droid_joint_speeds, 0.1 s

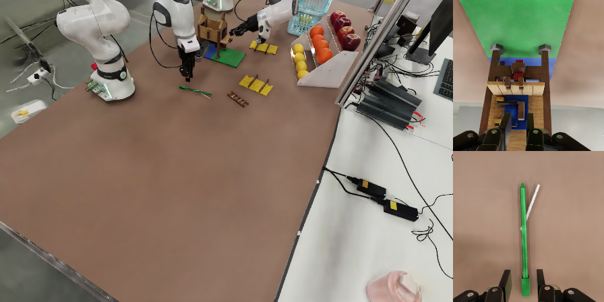R joints -31 -44 81 -163 67 134 -20, 278 -339 84, 4 -1 -100, 19 -98 2, 30. L joints -29 54 -21 -67 -23 81 -48, 327 18 163, -81 -5 -58, 7 -100 -1, 22. Camera 861 -1141 862, -23 53 -82, 88 47 6

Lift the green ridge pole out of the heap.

[-0.56, 0.17, 0.66, 0.12, 0.36, 0.31, -0.23, 0.74, 0.00, 0.00, 0.00, 0.00, 0.00, 0.00, 0.00, 0.75]
